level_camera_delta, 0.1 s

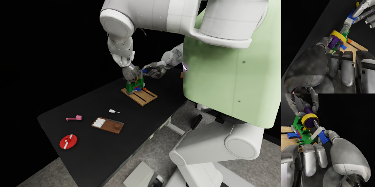R 18 413 873, -99 3 -11, -3 -100 0, 20, tips -43 -82 195, -42 -110 196, -24 -79 96, -4 -83 91, 16 -88 80. L -60 412 805, 20 51 83, 49 69 -54, 26, tips -44 76 196, -43 110 196, -25 76 99, -5 79 94, 14 82 85. Camera 564, 0 57 82, 100 0 0

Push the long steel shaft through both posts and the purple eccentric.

R500500500500500500480t500501500 L500495497500500500506t499498501i499502501r500500500
